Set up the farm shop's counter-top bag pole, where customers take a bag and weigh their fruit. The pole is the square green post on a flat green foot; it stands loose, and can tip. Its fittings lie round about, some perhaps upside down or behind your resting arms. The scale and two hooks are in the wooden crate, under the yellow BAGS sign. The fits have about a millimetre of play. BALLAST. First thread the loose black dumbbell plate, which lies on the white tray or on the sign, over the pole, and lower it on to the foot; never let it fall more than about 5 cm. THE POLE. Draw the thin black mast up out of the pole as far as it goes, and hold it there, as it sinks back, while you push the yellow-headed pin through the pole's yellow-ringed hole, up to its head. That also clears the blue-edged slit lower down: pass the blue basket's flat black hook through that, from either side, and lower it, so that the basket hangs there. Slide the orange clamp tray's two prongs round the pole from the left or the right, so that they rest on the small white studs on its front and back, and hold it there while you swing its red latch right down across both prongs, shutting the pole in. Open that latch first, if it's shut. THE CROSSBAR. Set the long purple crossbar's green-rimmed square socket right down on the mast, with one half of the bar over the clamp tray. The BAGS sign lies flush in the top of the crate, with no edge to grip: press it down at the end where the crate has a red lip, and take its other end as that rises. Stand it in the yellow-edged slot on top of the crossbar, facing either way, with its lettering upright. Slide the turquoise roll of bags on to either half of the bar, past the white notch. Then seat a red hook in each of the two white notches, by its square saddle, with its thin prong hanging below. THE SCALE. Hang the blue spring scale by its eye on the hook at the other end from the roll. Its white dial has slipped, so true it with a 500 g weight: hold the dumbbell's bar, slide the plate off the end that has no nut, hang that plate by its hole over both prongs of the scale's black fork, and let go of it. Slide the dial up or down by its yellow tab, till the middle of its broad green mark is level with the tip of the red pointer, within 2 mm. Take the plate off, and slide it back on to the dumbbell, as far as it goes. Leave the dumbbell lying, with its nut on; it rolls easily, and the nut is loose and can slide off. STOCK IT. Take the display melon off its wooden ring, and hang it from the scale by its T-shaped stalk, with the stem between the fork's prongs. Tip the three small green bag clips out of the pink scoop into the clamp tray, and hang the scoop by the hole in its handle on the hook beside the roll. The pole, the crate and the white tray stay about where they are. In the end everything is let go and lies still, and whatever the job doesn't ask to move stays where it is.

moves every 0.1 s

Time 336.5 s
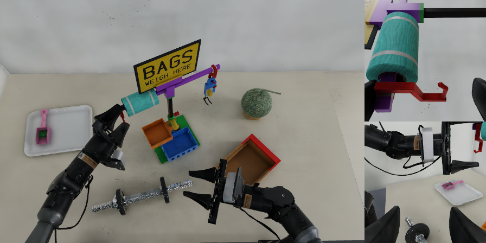C564 R503684296403513522524510597060 L458677340550503586499600497097

R486529516512498491540 L488497477
R487533515512498490534 L489498473501501499500
R487536514513498490521 L490502470500501499500
R489532511511498491507 L492502473
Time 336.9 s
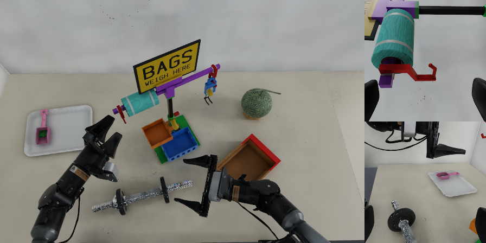C564 R499696300404521521520493598103 L453679332549504587500600495097

R490532509511497491500 L502513478495500498500
R491533507511497490500 L509524483491498497500
R491534506511497490500 L511531486488496497500
R492538505511496489500 L506533489485494498463
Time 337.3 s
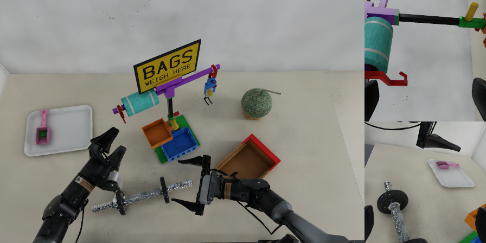C564 R496706302406528520514478597103 L456689327547514587502599484090

R492542504512495488500 L504533490484493498463
R494535503510495490500 L502524492487495499477
R495536500510494489500 L502523492486495499495
R495539499511494488500 L502523492484495499500
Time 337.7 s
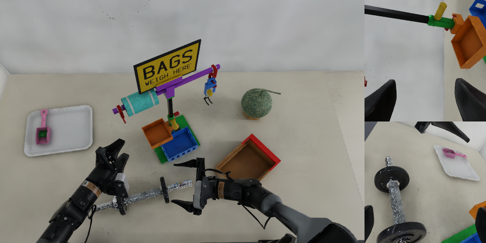C564 R494718303409537518504465593103 L457700324542530586504594465061

R496533498509495490500 L502518493487496499500
R497536497509494489500 L502517493486496499500
R497539496510493489500 L503517493485497499500
R497534496508493490500 L503513495488497499500
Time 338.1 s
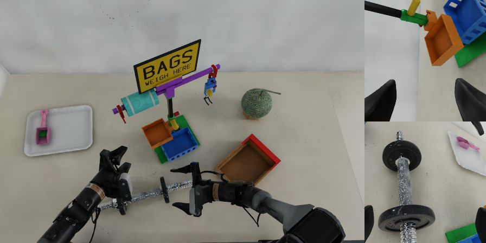C564 R494730302412545516492454588103 L457708321538544581506586450061

R496536497508493490500 L503512495487497499500
R494539498508493490500 L504513495486497499500
R493537498508493491500 L504513495486497499500
R494522500506496495500 L504516493483497499500
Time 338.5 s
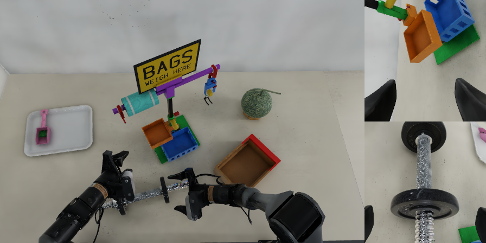C564 R493742300416553512479448583103 L458714319535557574510577436061

R496508501503498498500 L505518491480497499500
R496501502 L507520489478497499500
R496500502 L507520488477497500500
R497500501 L507519488477496500500
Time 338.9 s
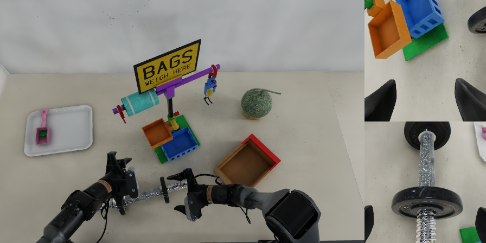C564 R492743300417554513478446581103 L459722315532575558513557419061

R497500501 L507518488477496500500
R498500500 L507517488477496499500
L507515489477496498500
L508514489478497498500
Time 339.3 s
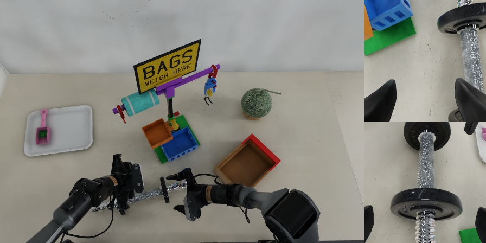C564 R492743300417554512477446581103 L461730310531588536518532407061

L509514489477497498500
L509514489477497497500
L509513490477497497500
L510512491477497496500
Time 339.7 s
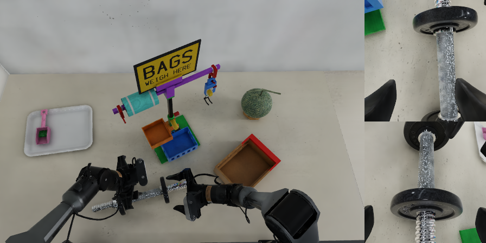C564 R492743300417554512477446581103 L464736306532594512523504403061

L509510492479498496500
L507507494485499496500
L506505496489499497500
L506504498492500497500
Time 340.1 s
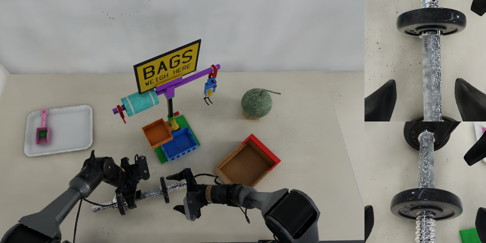C564 R492743300417554512478446581103 L466739303536593496526486405061

L506504499493500497500
L506504499494500497500
L505504500494499497500
L505504500494499497500
